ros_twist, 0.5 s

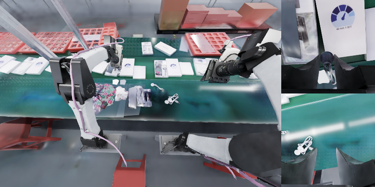R 333 -368 204, 53 -11 -84, -21 -98 0, 42. L 542 193 79, 57 -8 -82, -18 -98 -3, 29. Camera 53 -1 571, 45 1 -90, 3 -100 0

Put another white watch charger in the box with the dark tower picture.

right_twist: {linear: {x: 0.000, y: 0.000, z: 0.000}, angular: {x: 0.00, y: 0.00, z: 0.00}}
right_gripper: {position: 0.042}
left_twist: {linear: {x: 0.092, y: 0.087, z: -0.078}, angular: {x: -0.01, y: 0.07, z: 0.01}}
left_gripper: {position: 0.019}
